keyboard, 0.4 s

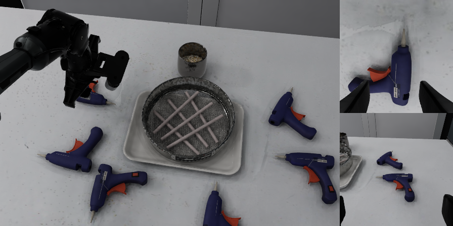R 261 547 130, 11 29 95, 99 -3 -10, 90. L -181 642 524, -1 97 26, -27 25 -93, 53. Camera 718, 0 82 57, 100 0 0

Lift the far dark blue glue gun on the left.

R> a38 r75 w56 k14 e1 j17 x70 L> d5 f49 w5 k7 q1 j3 x1
